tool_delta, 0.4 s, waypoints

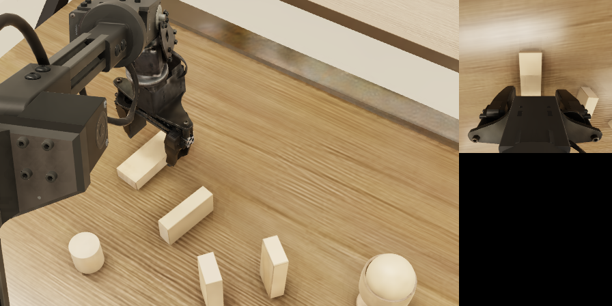R -77 535 440, 0 100 -1, 77 -1 -64, 50. Camera 576, 0 79 62, 100 0 0

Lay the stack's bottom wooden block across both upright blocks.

R502496525500501499501
